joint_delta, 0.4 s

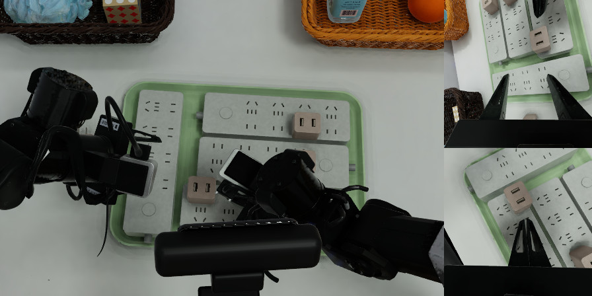R joints 56 95 -42 -10 1 -2, 206 -29 71, 38 60 -71, 84 -54 0, 0. L joints -32 91 -54 15 -28 73, 248 94 109, 19 -67 -72, -87 22 -43, 56. Camera -8 3 852, 35 -2 -94, -1 -100 1

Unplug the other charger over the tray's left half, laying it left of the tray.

L474567532389357244499
